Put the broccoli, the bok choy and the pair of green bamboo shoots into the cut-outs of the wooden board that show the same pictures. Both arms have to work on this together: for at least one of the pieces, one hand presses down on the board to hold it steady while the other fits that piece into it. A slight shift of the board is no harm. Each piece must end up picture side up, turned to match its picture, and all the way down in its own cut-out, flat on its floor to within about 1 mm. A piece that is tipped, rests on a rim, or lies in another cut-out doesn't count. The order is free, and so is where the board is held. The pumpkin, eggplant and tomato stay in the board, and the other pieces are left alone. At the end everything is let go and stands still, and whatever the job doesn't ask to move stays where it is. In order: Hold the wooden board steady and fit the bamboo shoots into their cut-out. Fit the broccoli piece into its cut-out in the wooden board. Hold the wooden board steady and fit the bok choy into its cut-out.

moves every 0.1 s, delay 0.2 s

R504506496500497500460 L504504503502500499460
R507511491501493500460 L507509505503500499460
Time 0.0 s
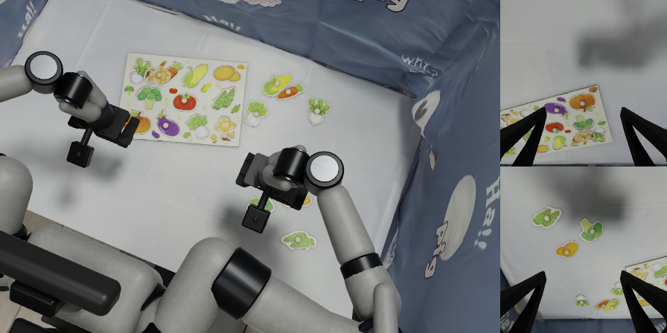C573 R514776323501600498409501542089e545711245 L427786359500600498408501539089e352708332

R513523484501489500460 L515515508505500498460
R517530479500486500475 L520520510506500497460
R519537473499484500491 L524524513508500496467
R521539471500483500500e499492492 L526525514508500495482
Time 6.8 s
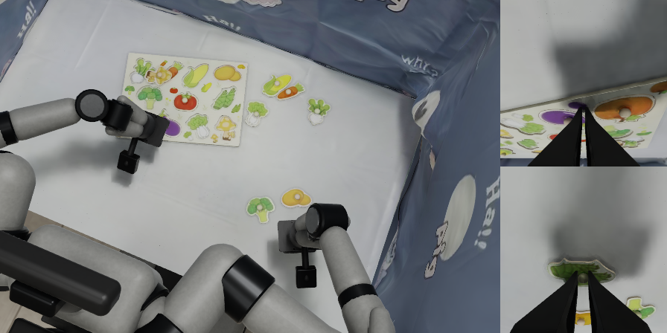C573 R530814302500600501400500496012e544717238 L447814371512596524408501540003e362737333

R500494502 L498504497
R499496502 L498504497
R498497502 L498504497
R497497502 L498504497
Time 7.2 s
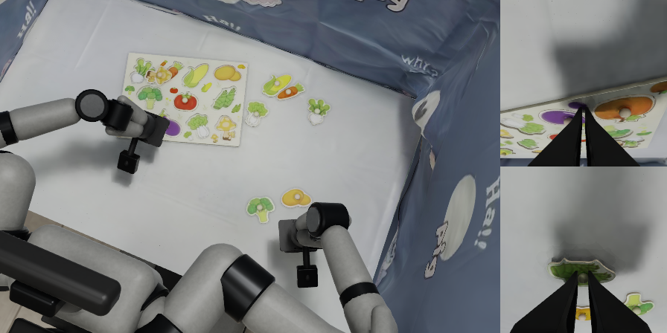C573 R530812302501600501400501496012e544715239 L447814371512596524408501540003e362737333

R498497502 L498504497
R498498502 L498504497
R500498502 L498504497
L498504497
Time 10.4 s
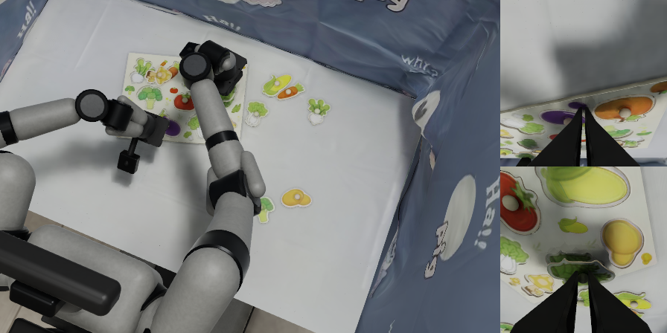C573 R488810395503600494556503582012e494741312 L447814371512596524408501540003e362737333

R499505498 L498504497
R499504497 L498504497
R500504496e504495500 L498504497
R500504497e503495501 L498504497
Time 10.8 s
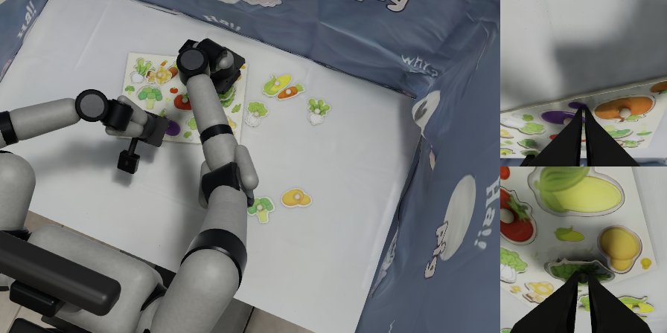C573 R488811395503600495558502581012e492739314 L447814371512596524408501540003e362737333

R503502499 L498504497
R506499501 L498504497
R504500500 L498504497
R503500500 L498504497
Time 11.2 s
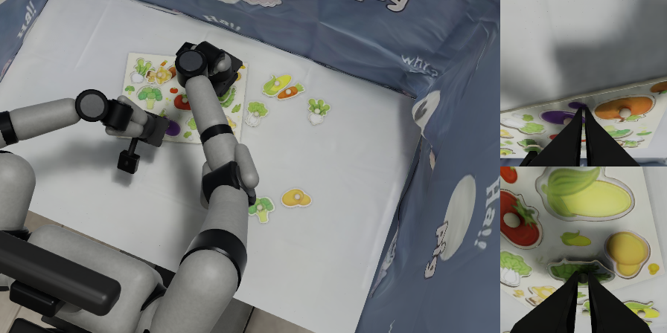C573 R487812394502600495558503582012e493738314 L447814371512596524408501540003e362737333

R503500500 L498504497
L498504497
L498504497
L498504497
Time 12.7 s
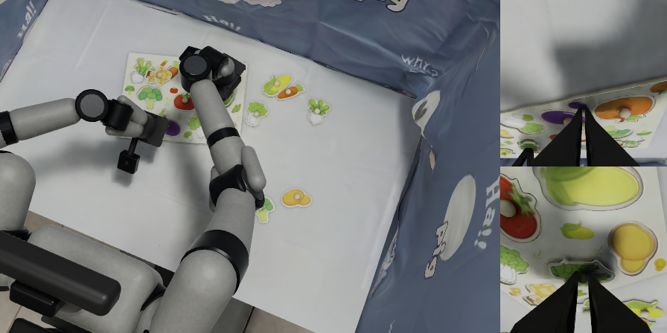C573 R489813393503600496558502582012e496738313 L447814371512596524408501540003e362737333

R498501499 L498504497
R498501499 L498504497
R497501499 L498504497
R499501499 L498504497
L498504497
L498504497
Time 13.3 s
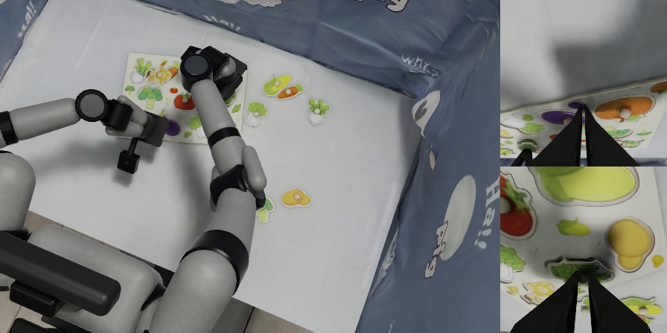C573 R489813393503600496558502582012e496738312 L447814371512596524408501540003e362737333

L498504497
R499502499 L498504497
R498503498 L498504497
R498503497 L498504497
R499502497 L498504497
R499503497 L498504497
R500504497 L498504497
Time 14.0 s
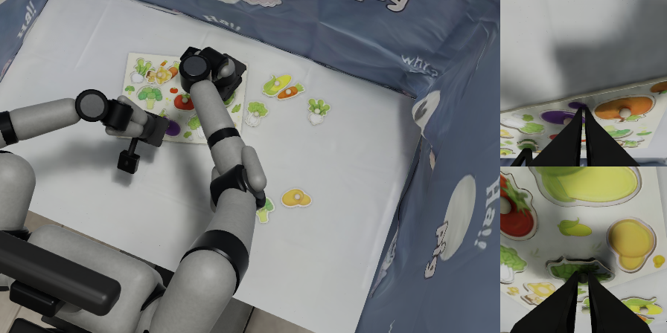C573 R489813392504600496558501582012e497738312 L447814371512596524408501540003e362737333

R499504498e501496501 L498504497
R499504499e500495502 L498504497
R499503499 L498504497
R501501500 L498504497
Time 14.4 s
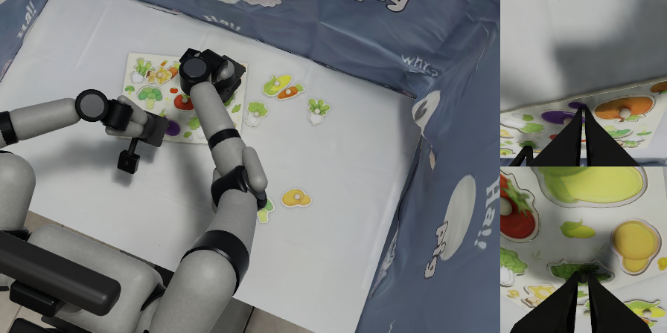C573 R488814392503600496557501582012e497738312 L447814371512596524408501540003e362737333

L498504497
L498504497
L498504497
L498504497
L498504497
L498504497
R500500500500500500519 L498504497
R500500500500500500519 L498504497
R500500500500500500517 L498504497
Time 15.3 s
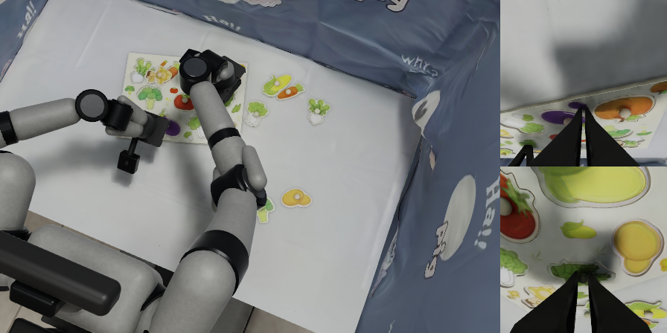C573 R489814392503600496558501582013e497738312 L447814371512596524408501540003e362737333

L498504497
L498504497
L498504497
L498504497
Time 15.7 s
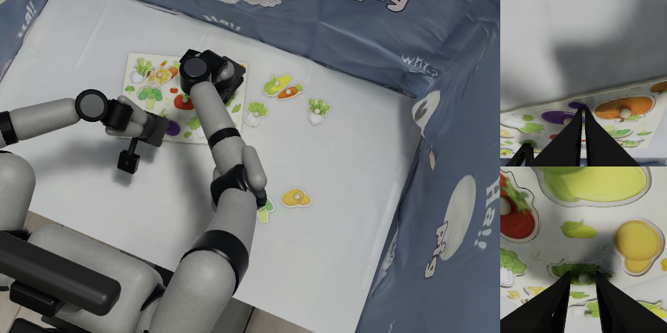C573 R489814392503600496558501582030e497737312 L447814371512596524408501540003e362737333

R500496500 L498500497
R500493500 L498496497
R500489499 L498490498
R499485499 L500484498
R500488500 L500487499
R501495499 L500491502
R500500498 L499496501
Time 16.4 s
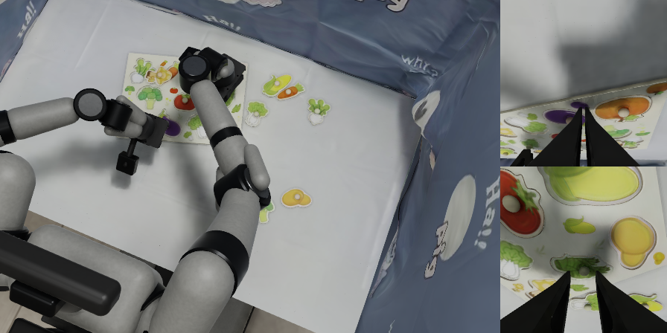C573 R489811392503600497557501582030e498737312 L447812370512597522408502540003e362736333

R499500498 L499497501
R498500498 L499497501
R499500498 L499497501
L499497500
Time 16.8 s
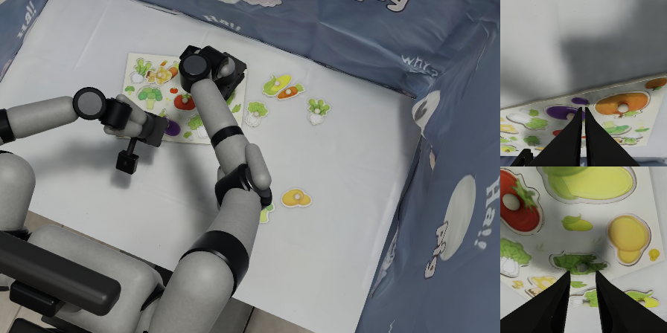C573 R489810392503600496558501582030e499736312 L447811370512597522408502540003e361735334

L500498500
hold
hold
hold
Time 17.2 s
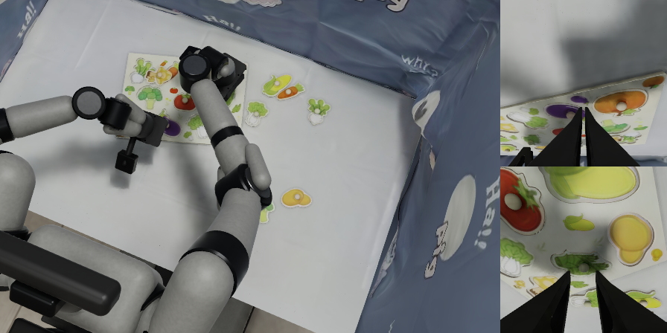C573 R489810391503600496558501582030e500736312 L446811370511597522408501540003e362735334

R508492496 L508495495499499501500
R516485491500499499500 L516489489499498502500
R534480484500498497500 L531486479498498500527
R546479478499498497500 L541487472496497499527
R556483473499498497500e548477474 L547492467495496500516
R561485471499498497500e546474471 L552495465495496500500
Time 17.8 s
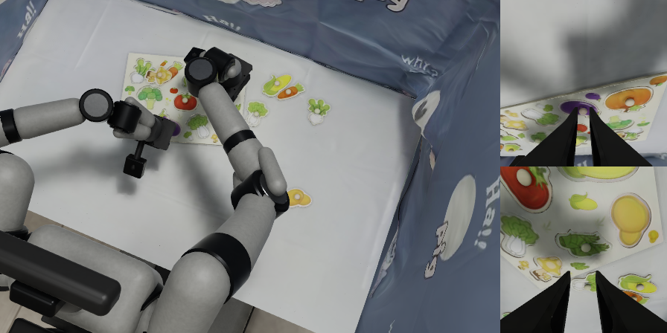C573 R495804387504600496555501584030e508734307 L452807365507598521407499536021e365737335

R563484472500497496500 L554497463495495500500
R562483474501497496500 L552498464495495500500e543514509
R558485472500496496500 L552498464495495500500e545507511
R559484472500497496500 L552496468497495500500
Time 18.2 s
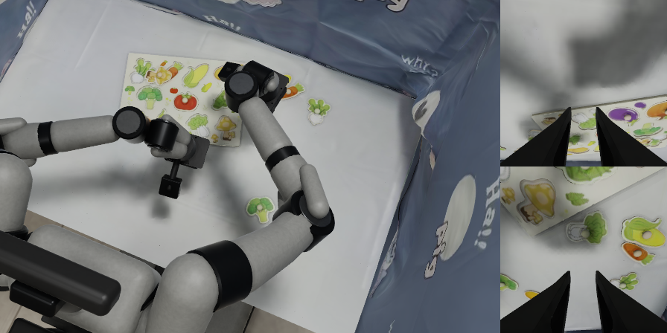C573 R515798375506600494552502585030e525726296 L471806350504599515404500529029e379747336

R559482474501497497500e525472466 L554493470497495500500
R560482474501497497500e522470466 L553497464495496500500e552507501
R556482475501496496500 L549498465495496500500e549499502
R549485476500496497500 L545497470497496500500
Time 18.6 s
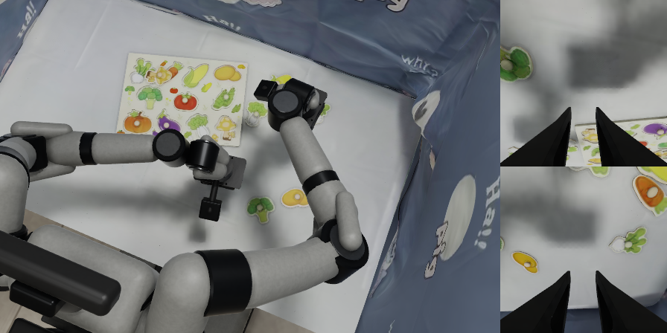C573 R536792363509599493548502588030e536718282 L490805336501600508402499522029e397751337

R539488483501497498500 L539498479498496498500
R532490487 L530505480498498499500e530494499
R518493493 L517510486e520488504
R510495498 L510509494499500500500
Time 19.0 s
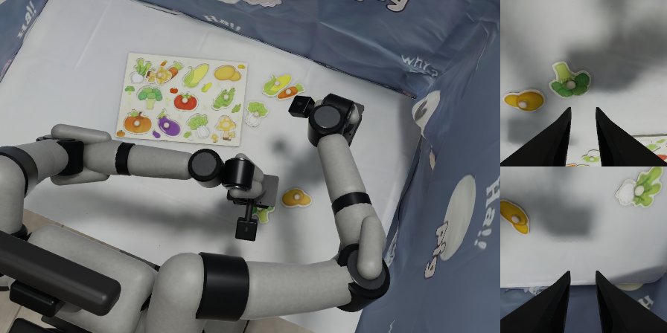C573 R553788353513599492544501590030e540710272 L505805325501600503401500516029e412752336

R504497502 L508503502
R502498504 L505503500e506487507
R501498504 L503502499e505482510
R501498504 L502501502
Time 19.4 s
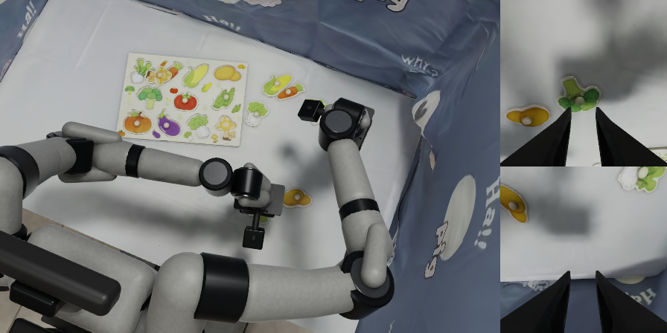C573 R557786351513599492544501590030e541708269 L507809322499600502401499516029e417749337

R501498504 L504500502
R501498504 L503501500e503495502
R501499503 L503501499e502496502
L503500499
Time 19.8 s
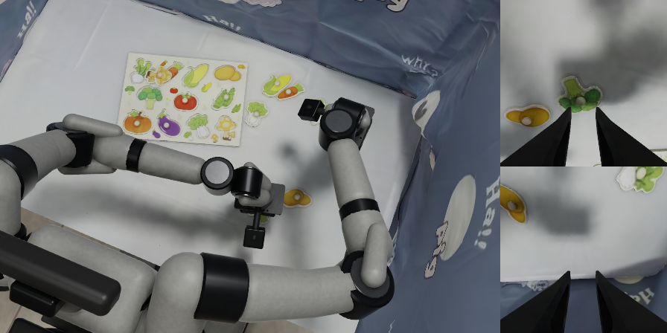C573 R557786351514599493544500590030e541708269 L507809323499600502401499515029e418745339

L503500500
hold
hold
hold
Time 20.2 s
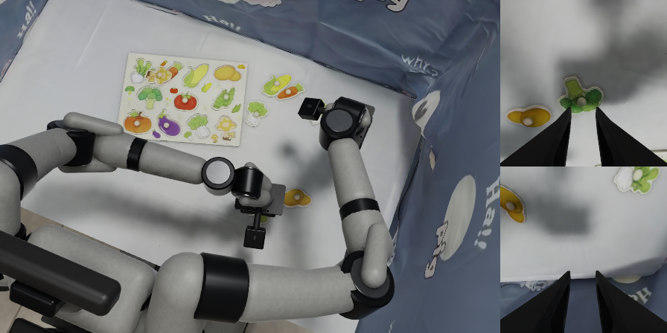C573 R557786352514599494543500590030e541708269 L508809322500600502401499516029e419744340

L501502500
L501504501500500499500
L501505501
L501505501501500499500e504488505
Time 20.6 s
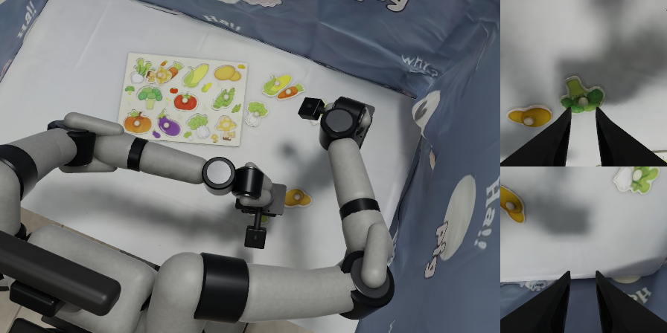C573 R557785352514599494543499590030e541708269 L508810323501600502401500515029e419744340

L501506502e506485506
L501504502
L502502504
L500504501
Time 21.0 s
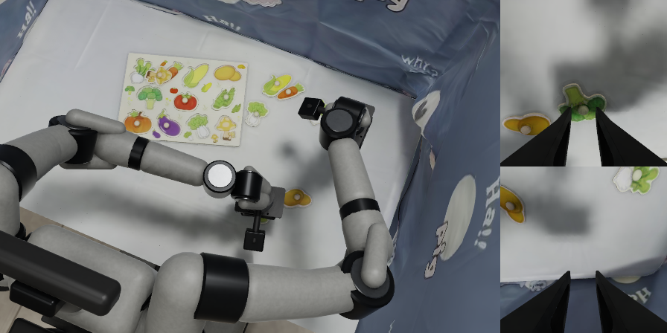C573 R557786352514599494543499590030e541708269 L508812322501600502401501516029e420742341

L500503500e503492503
L500503500e504491503
L500503500
L501502501
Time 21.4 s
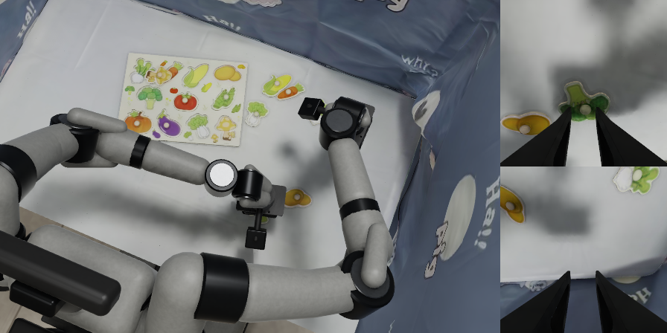C573 R557786352514599494543499590030e541708269 L509814323502600502401501515029e421740341

L499503500
L499503499
L499502499e502495502
Le502494502
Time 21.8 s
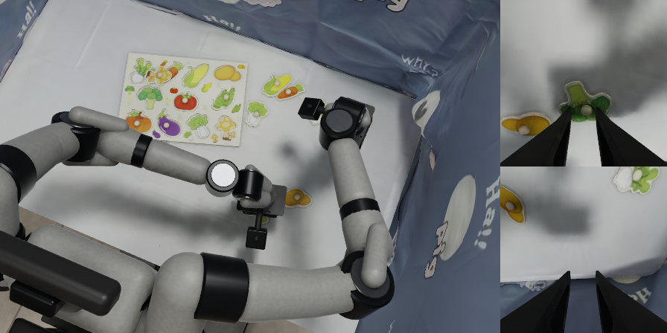C573 R557786352514599494543499590030e541708269 L509814323502600503401501515029e422739341

hold
hold
hold
hold
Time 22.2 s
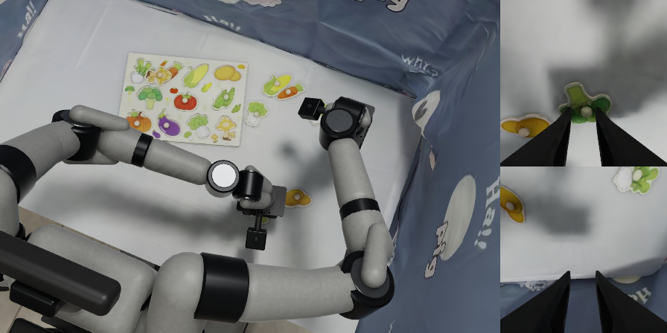C573 R557786352514599494543499590030e541708269 L509815323502600502401501516029e422738341

L499501500500500500471
L500500500500500500471
L500500500500500500484
L500500500500500500489
L500500500500500500489
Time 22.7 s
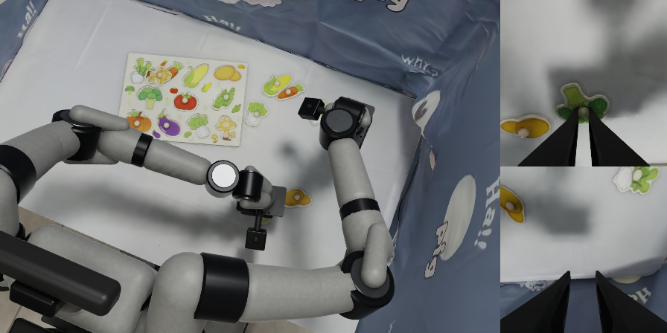C573 R557786352514599494543499590030e541708269 L509815323502600502401501516012e422738341

L500500500500500500489
L500498500
L500495500
L500491500
L500487500
L500490500
L499496501e500494503
